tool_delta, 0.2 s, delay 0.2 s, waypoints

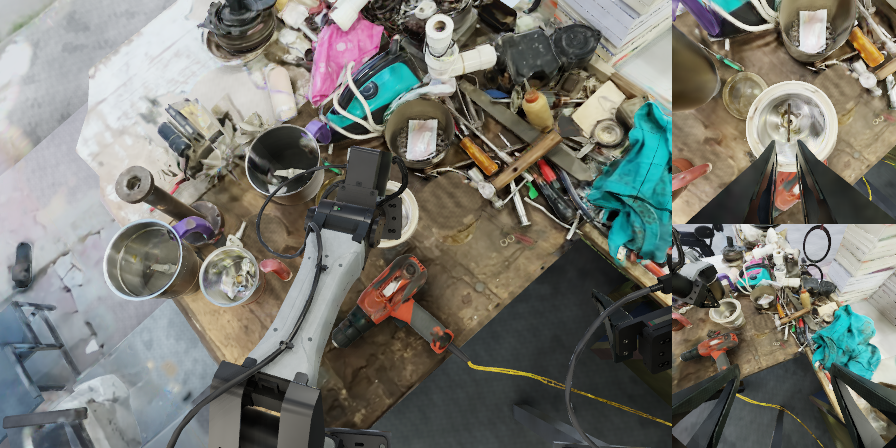R 256 608 76, -27 63 73, 94 1 34, 97. L -69 764 227, 5 94 35, 100 -2 -8, 22. Camera 915, -17 95 26, 98 17 0

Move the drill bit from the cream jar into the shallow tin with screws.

R500500501499500500501 L504503506501500502498
